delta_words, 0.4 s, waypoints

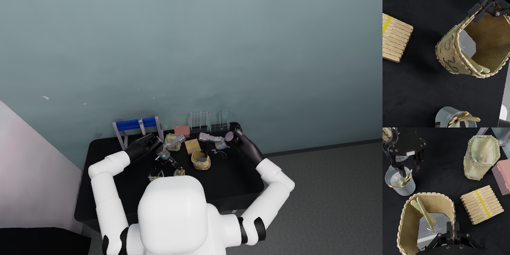R 59 1044 626, -65 74 16, 13 -10 99, 3. L -99 1107 548, 47 88 -9, 51 -35 -78, 32. Camera 1213, -1 79 62, 100 1 0

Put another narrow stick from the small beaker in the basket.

R right 0 tipaway 0 close 3 L right 4 down 6 near 1 close 32
